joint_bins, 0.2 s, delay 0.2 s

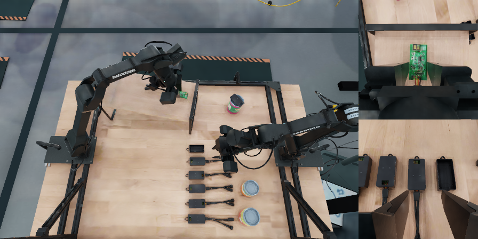R joints 6 77 37 -12 3 3, -23 -123 105, -1 63 -77, 100 2 0, 33. L joints 34 120 114 -66 17 -140, 216 28 184, -8 -41 -91, -98 18 0, 29. Camera -301 31 1027, 42 0 -91, 1 -100 1

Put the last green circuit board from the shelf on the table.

128 128 128 128 128 128 102 111 116 112 120 132 182 0
